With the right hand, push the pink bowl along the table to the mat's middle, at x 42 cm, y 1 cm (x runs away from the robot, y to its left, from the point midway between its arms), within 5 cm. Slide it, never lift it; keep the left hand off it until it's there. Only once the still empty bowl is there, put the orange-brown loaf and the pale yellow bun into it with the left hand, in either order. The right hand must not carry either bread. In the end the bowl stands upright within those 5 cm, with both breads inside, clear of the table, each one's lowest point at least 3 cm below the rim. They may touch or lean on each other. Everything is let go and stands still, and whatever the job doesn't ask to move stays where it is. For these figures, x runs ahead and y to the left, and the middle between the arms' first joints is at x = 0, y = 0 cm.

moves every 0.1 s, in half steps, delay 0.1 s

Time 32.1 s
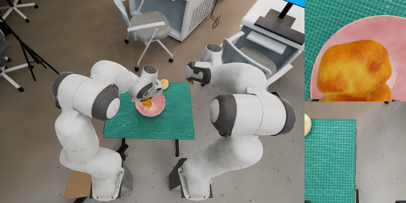C561 R574723405500600500600500499079e568613302 L493750392489599495593512535051e451620323

L500562500
L500576500
L497566503
L498560505
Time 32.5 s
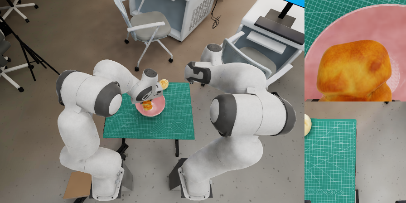C561 R574723405500600500600500499079e568613302 L493757391489599496593511535051e451622327

L500548509
L500540511
L504534514
L504526514
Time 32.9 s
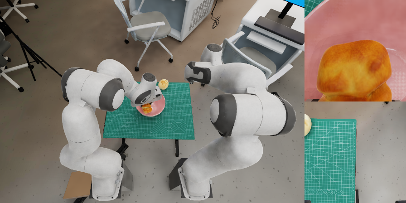C561 R574723405500600500600500499079e568613302 L492764390490599495593511535051e452625332

L505522515
L503520516
L504520518
L503522516
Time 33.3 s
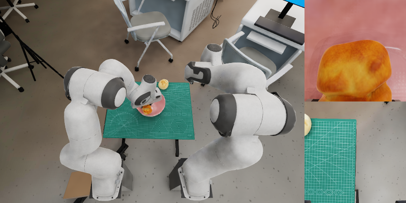C561 R574723405500600500600500499079e568613302 L492768389490599495593511535051e453627335

L503524516
L503518516
L503512516
L503506516
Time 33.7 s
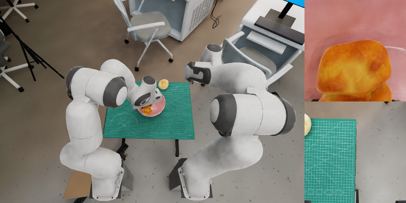C561 R574724405500600500600500499079e568613302 L492771389490599495593511535051e454629337

L503504516
L503502516
L502502514
L501502508
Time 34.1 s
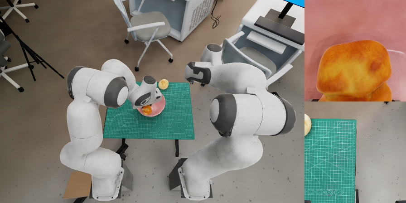C561 R574724405500600500600500499079e568613302 L492771390490599495593511535051e455629337

L500502504
hold
hold
L497498499
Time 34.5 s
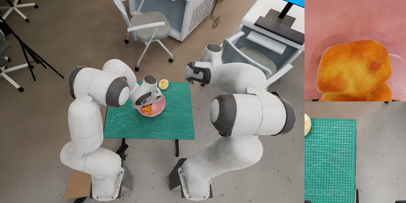C561 R574724405500600500600500499079e568613302 L493771392490599496593511535051e456630338

hold
hold
hold
hold
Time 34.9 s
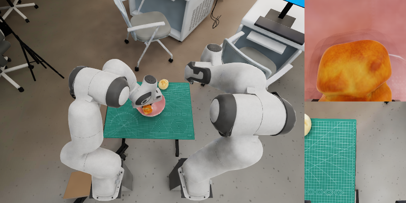C561 R574724405500600500600500499079e568613302 L493771392489599495593512535051e456630338

hold
L499498498500502500518
L499498498500502500518
L499498498500500500513
hold
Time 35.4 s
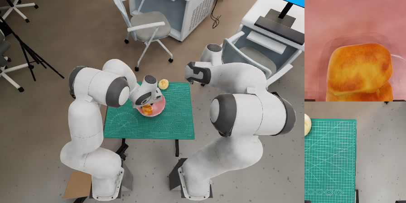C561 R574724405500600500600500499079e568613302 L493771392489599495593512535068e456630338

hold
hold
L499476498
L500452500
L503418501503514492510
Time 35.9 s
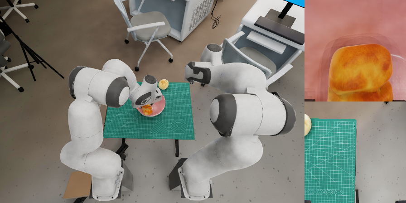C561 R574724405500600500600500499079e568613302 L493771392488599495593513535068e455629337

L504388500505526482510
L512390512504538479508
L512402523502544479500
L521440539501544487500
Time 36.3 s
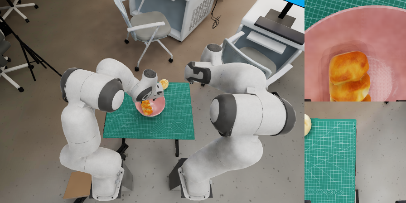C561 R574724405500600500600500499079e568613302 L495760395493600499596507526076e452625331

L536472552500542489500
L547496558497536493500
L557510569495534493500
L563522579493536494500
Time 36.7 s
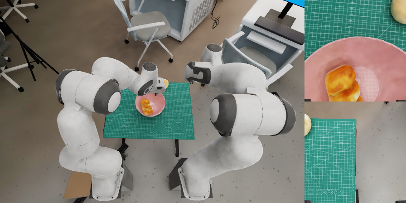C561 R574724405500600500600500499079e568613302 L499750402497600502600502503076e450623329

L563528584494536496500
L565530587496536495500
L565530589497538497500
L564528586497536497500
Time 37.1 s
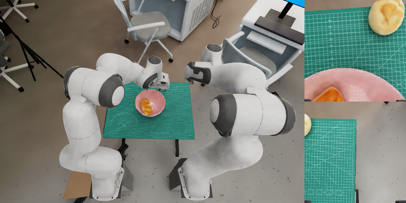C561 R574723405500600500600500499079e568613302 L506751413499600501599501487076e452629337

L563526584497536497500
L561524578497534497500
L555522570497532497500
L549520562497528499500
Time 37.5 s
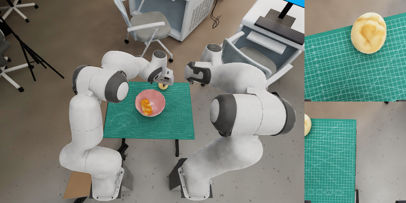C561 R574723405500600500600500499079e568613302 L514753424499600501596501471076e455636345

L537518545497520499500
L532518538499518498500
L529516531498516496500
L525514528498516496500
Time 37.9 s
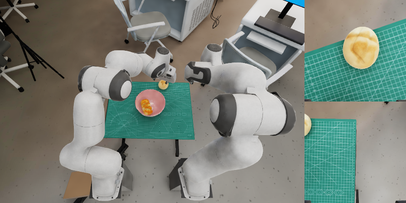C561 R574723405500600500600500499079e568613302 L518754430499600500593501463076e457641350

L524514524497514499500
L523514523497514499500
L523514523497514499500
L523514523498512496500
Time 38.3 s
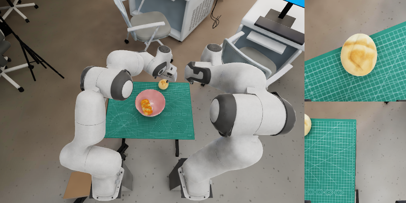C561 R574723405500600500600500499079e568613302 L520754434499600500591501459076e458644352

L521514519498512496500
L516514512498510496500
L514514507499508498500
L512512503499506498500
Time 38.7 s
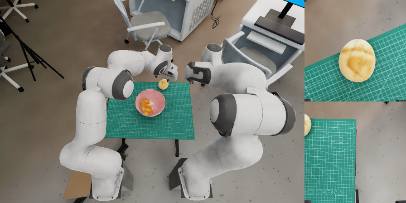C561 R574723405500600500600500499079e568613302 L521754436499600500590501456076e458646353

L512510503497506499500
L511510504497506499500
L511510504
L506508504
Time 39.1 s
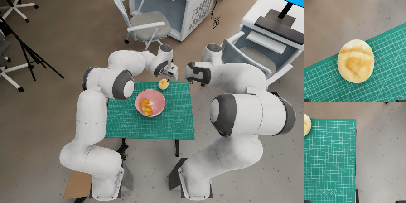C561 R574723405500600500600500499079e568613302 L522755436499600500589501454076e459647354

L503506503
hold
hold
L499496498
